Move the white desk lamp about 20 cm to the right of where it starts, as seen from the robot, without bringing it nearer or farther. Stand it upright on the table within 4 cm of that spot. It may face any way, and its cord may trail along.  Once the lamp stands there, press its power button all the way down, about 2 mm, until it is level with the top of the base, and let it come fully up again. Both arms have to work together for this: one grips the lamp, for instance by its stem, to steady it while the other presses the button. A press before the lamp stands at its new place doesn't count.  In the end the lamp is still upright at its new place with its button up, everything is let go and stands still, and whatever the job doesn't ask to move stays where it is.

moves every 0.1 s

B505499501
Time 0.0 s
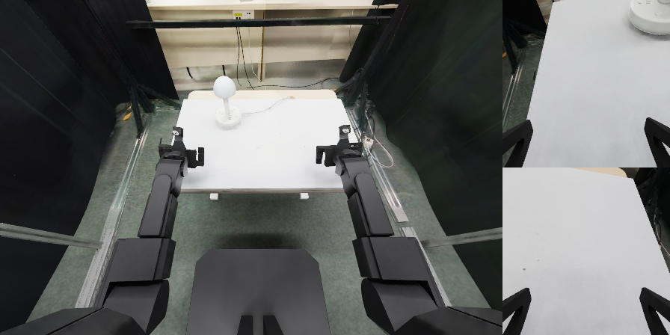C559 R574629349509554584599485499100e579604231 L437630349492555583599514500099e432604231

L497501498 B510497500
L497501498 B515496500
L498501498 B518495500
L498501498 B519494500
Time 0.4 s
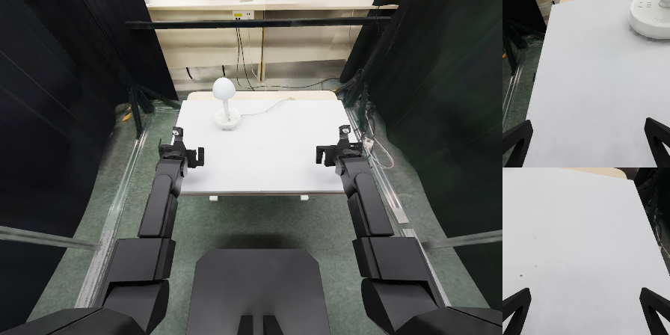C559 R576630352508554584599485500100e581605234 L439631351492555583599514500099e433606234

L498501499 B520494500
B520494500
B520494500
B520494500
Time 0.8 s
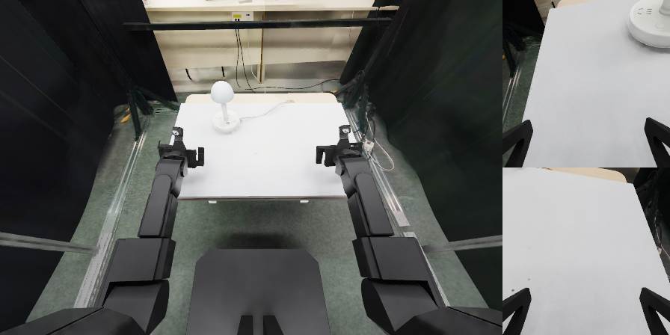C560 R574626352508554584599485500100e580601235 L437627352492555583599514500099e432601234

B520494500
B519493500
B519493500
B519493500
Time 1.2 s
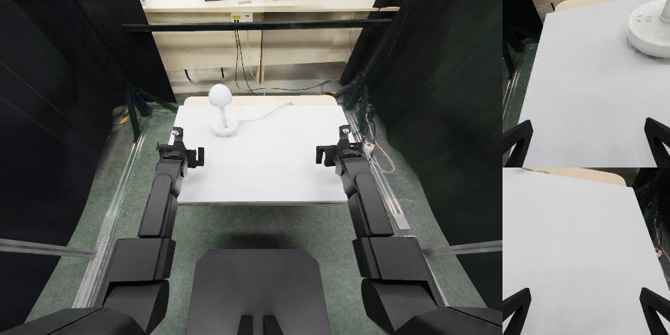C559 R578631354508554584599485500100e584605236 L441631353492555583599514501099e436606235

B520494500
B520494500
B520494500
B520494500
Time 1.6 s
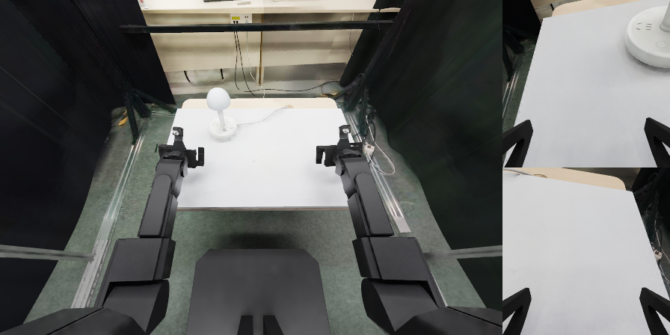C560 R575632349509554584599485499100e580606232 L438633349492555583599514500099e432607232

B520494500
B520494500
B520494500
B520493500
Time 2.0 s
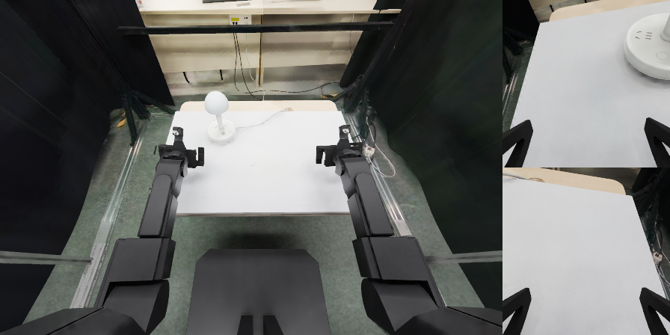C560 R577632349509554584599485499100e581607232 L440633350493555583599514499099e434608233

B520493500
B515495500
B510496500
B505498500
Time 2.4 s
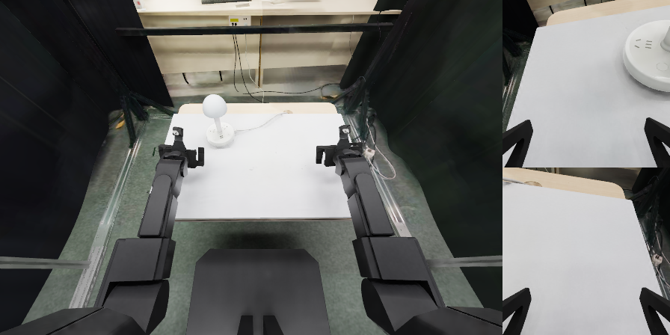C560 R577632350508554584599485500100e582607232 L440633349492555583599514500099e435608232

hold
hold
hold
L505497502503504498500
L510495504507507496500
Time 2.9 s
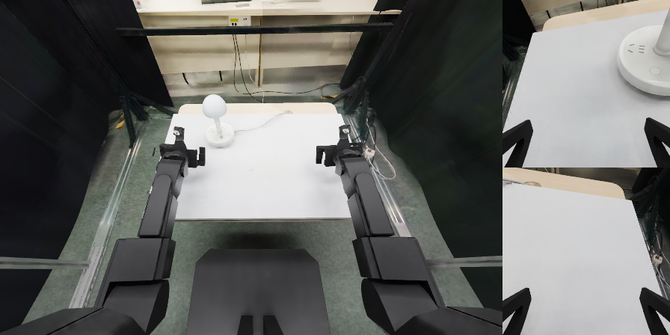C560 R577632350508554584599485500100e582607232 L442632350496552586599512497099e434608232

L511494506509510495495
L511496506509512495495
L510497505509512495494
L514496506510512495500
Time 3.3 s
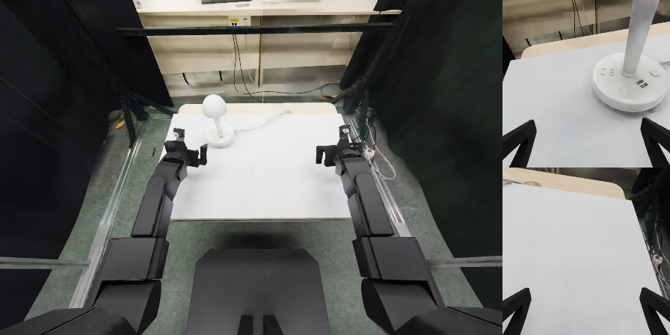C560 R577632350508554584599485500100e582607232 L448629353515537592598505482092e430606232

L515496507510512495495
L515495509510512494500
L512493511510512495495
L510495509508510496500
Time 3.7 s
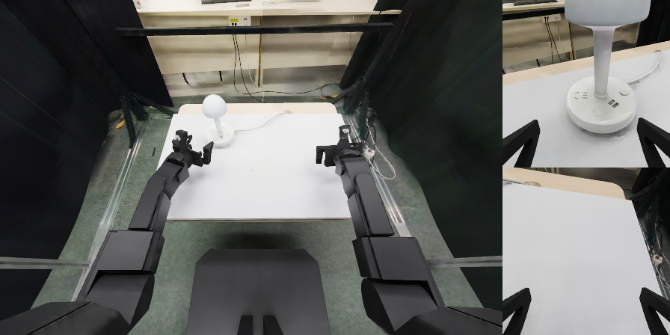C560 R577632350508554584599485500100e582607232 L455627355532521592594501467086e427605235

L507497507506507497500
L506497505504506497500
L506497505504506498500
L503495506505505498500
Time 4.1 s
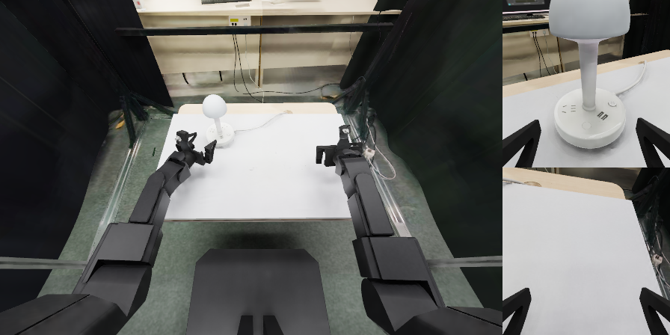C560 R577632350508554584599485500100e582607232 L459626357542511590590499457085e425604239

L503496506504505498500
L502499504502503500500
L502499503502503500500
L503496503503504499500
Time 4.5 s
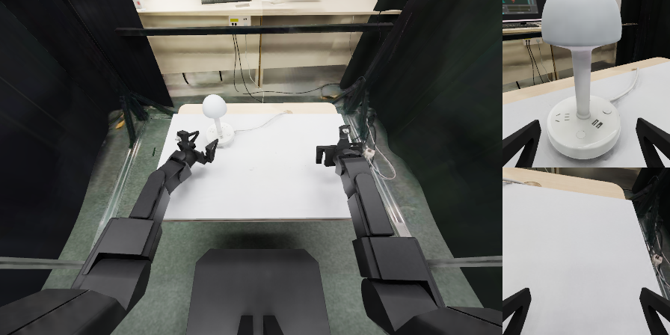C560 R577632350508554584599485500100e582607232 L461625357547505588588498453085e424603242

L501497504502503500500
L498497504
L498498502
L499498501
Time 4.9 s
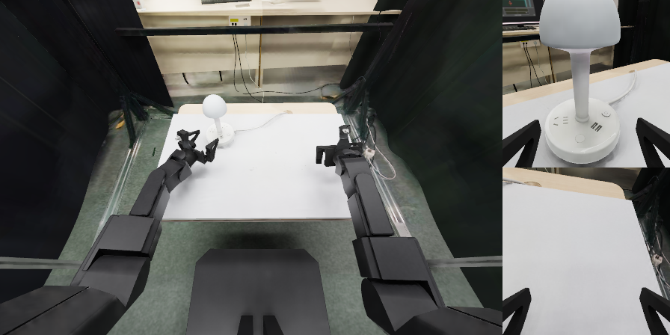C560 R577632350508554584599485500100e582607232 L461625358548504587588498452085e423602243

L499498501
L499497501
L499497501
L499498501
L500498501
hold
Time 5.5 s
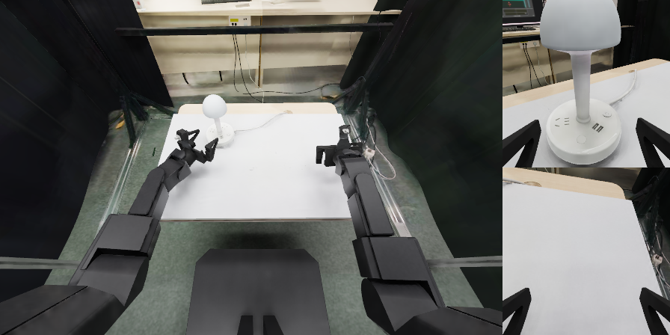C560 R577632350508554584599485500100e582607232 L460624358549504587587499451085e423602244

hold
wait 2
L505501509500499500489
L510502519500499500489
L516502529501499498487
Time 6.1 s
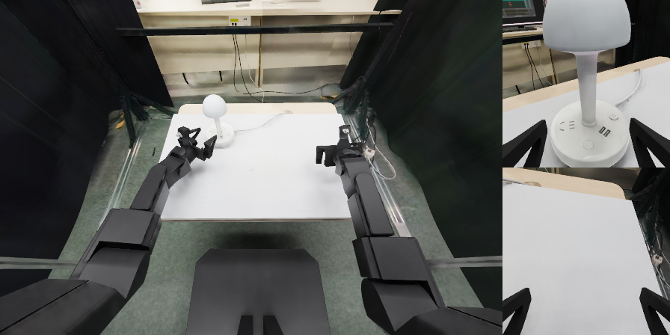C560 R577632350508554584599485500100e582607232 L460624363548504588588501452071e423601248

L523503532501500497493
L524508529499500497489
L520509524499499498493
L515509517
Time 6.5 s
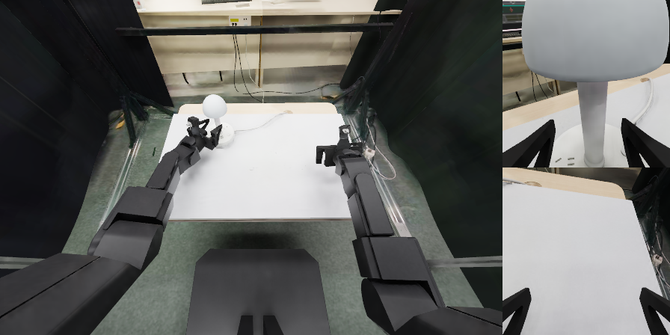C560 R577632350508554584599485500100e582607232 L466625375547502588588501453058e428598261

L515507513
L515506512499500498500
L513503509
L512503504499501498460
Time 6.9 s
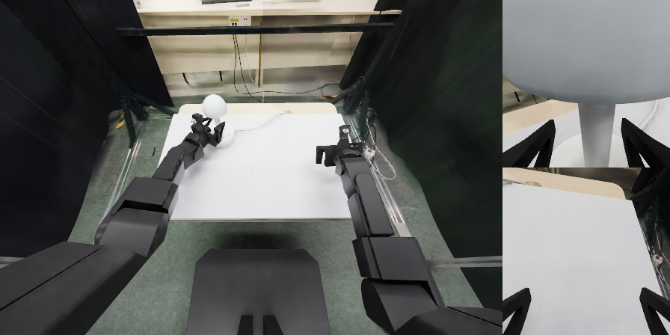C560 R577632350508554584599485500100e582607232 L468626379547501588588501453051e430596266

L509503500499501498460
L508503499499500499464
L507501500500500499484
L507501500500500499486
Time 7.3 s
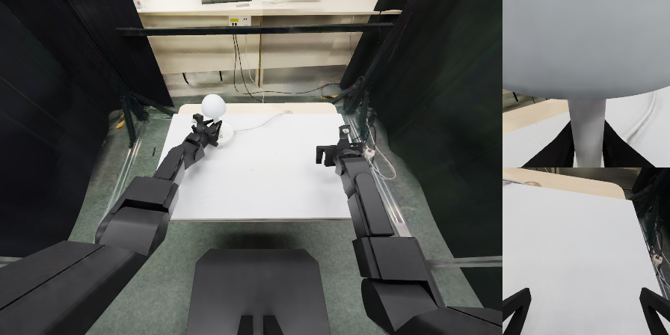C560 R577632350508554584599485500100e582607232 L468626379548501588588500452022e431596267

L507501500499500499486
L507501500499500499486
L506495499
L504489499
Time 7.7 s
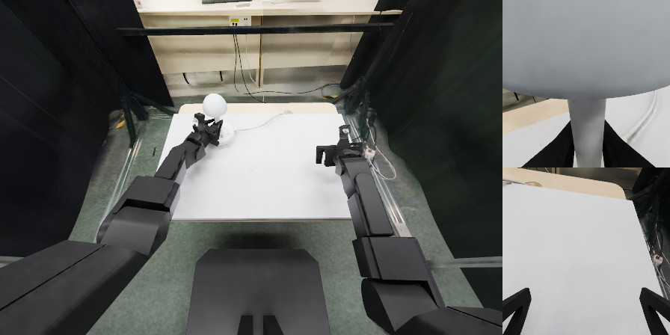C560 R577632350508554584599485500100e582607232 L469626379547503588588501453022e431596267

L503485499
L503483497502500498490
L501483499503500497490
L500484501504500497490
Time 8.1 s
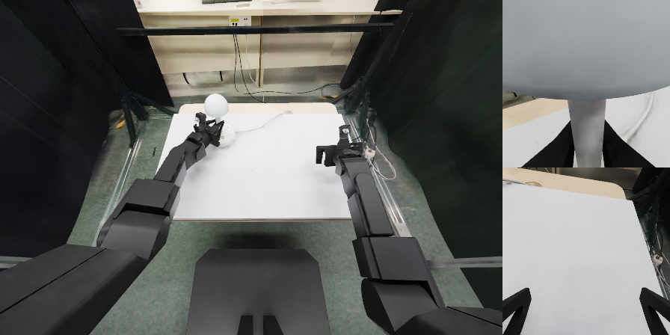C560 R577632350508554584599485500100e582607232 L470626378548506587588500452022e431597265

L499486502503499498490
L499486503503499498490
L499485503504500498490
L499486502504500498490
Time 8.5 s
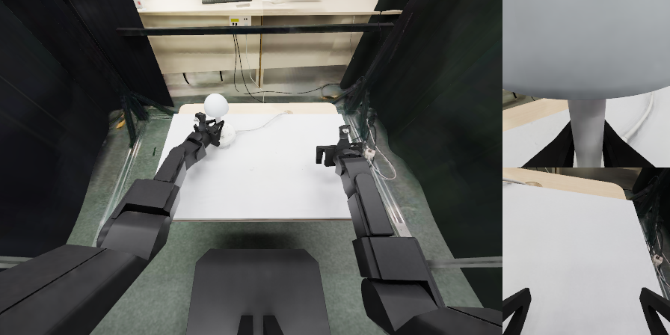C560 R577632350508554584599485500100e582607232 L471625378548505588588500452022e431597265

L499488503
L499490502
L499494502
L499496501
